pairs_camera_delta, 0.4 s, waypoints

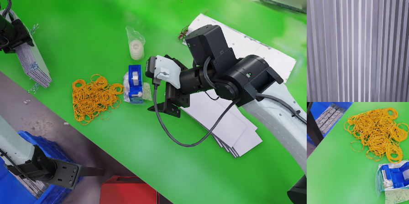R 2 -29 526, -77 17 61, 6 -94 34, 98. L -459 -198 715, -6 19 98, 84 -52 15, 47. Camera 734, 0 -34 -94

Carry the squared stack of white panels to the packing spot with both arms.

R: position x=+0 y=+0 z=+0 grip=+1 | L: position x=-11 y=+10 z=+34 rotation rx=+0.3 ry=-3.8 rz=-0.8 grip=-45
